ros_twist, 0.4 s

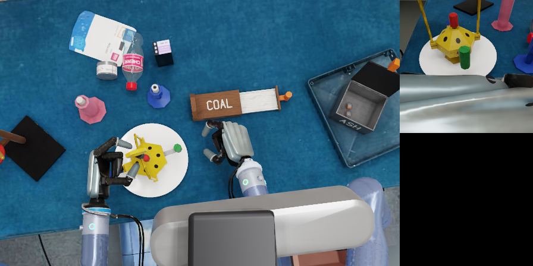R 376 -22 109, -1 86 -51, 100 1 -1, 33, tips -34 82 131, -32 136 132, -28 83 92, -42 84 79, -72 97 92. L 339 157 209, 35 -94 0, 94 35 0, 35, tips 17 79 125, 15 136 127, 15 85 84, 29 85 71, 58 99 87. Camera 239 3 1121, 16 -1 -99, -6 -100 0

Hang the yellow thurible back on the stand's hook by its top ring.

right_twist: {linear: {x: 0.000, y: 0.000, z: 0.000}, angular: {x: 0.00, y: 0.00, z: 0.00}}
right_gripper: {position: 0.040}
right_thumb: {thumb_x: 0.000, thumb_y: 0.000, thumb_z: 0.000}
right_index: {index_x: 0.000, index_y: 0.000, index_z: 0.000}
right_middle: {middle_x: 0.000, middle_y: 0.000, middle_z: 0.000}
right_ring: {ring_x: 0.000, ring_y: 0.000, ring_z: 0.000}
right_little: {little_x: 0.000, little_y: 0.000, little_z: 0.000}
left_twist: {linear: {x: 0.010, y: -0.026, z: 0.002}, angular: {x: 0.00, y: 0.00, z: 0.00}}
left_gripper: {position: 0.042}
left_thumb: {thumb_x: 0.000, thumb_y: 0.000, thumb_z: 0.000}
left_index: {index_x: 0.000, index_y: 0.000, index_z: 0.000}
left_middle: {middle_x: 0.000, middle_y: 0.000, middle_z: 0.000}
left_ring: {ring_x: 0.000, ring_y: 0.000, ring_z: 0.000}
left_little: {little_x: 0.000, little_y: 0.000, little_z: 0.000}
